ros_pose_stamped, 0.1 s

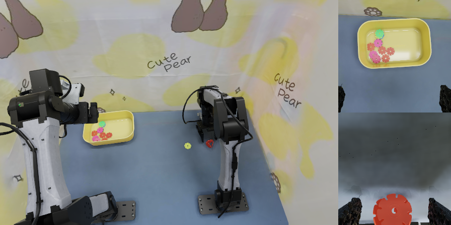R 288 -227 22, -52 -9 -85, 9 -99 5, 65. L 275 273 312, 49 0 -87, 1 -100 1, 94. Camera -89 -5 841, 56 -4 -83, -7 -100 0
right_pose: {position: {x: 0.2880, y: -0.2272, z: 0.0216}, orientation: {x: 0.961, y: 0.035, z: -0.270, w: 0.037}}
right_gripper: {position: 0.0655}
left_pose: {position: {x: 0.2750, y: 0.2731, z: 0.3121}, orientation: {x: 0.968, y: 0.003, z: 0.251, w: 0.003}}
left_gripper: {position: 0.0940}

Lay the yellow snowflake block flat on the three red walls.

right_pose: {position: {x: 0.3012, y: -0.2240, z: 0.0566}, orientation: {x: 0.978, y: 0.034, z: -0.203, w: 0.035}}
right_gripper: {position: 0.0664}
left_pose: {position: {x: 0.2749, y: 0.2730, z: 0.3123}, orientation: {x: 0.968, y: 0.003, z: 0.251, w: 0.003}}
